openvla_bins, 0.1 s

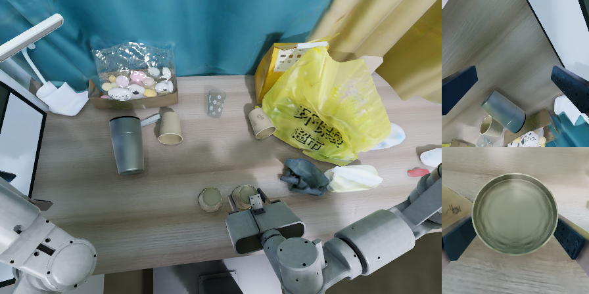R 71 142 661, -20 -30 93, 97 -20 15, 79. L -411 94 484, -10 29 95, -82 -56 8, 94. Camera 704, 10 -31 -94

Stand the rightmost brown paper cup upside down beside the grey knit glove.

129 126 128 122 130 129 213 128 128 128 128 128 128 255
